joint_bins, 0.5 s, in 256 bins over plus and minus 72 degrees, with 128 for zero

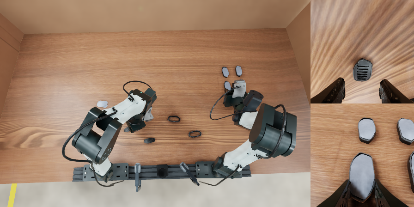R joints -25 107 29 41 -26 -18, 380 -351 15, 84 9 -54, 9 -100 -2, 30. L joints -34 107 60 -63 -9 26, 204 147 31, -19 34 -92, -87 -49 0, 35. Camera 19 0 903, 32 3 -95, -2 -100 -4

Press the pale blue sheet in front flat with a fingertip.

128 128 128 128 128 128 67 128 128 128 128 128 128 96
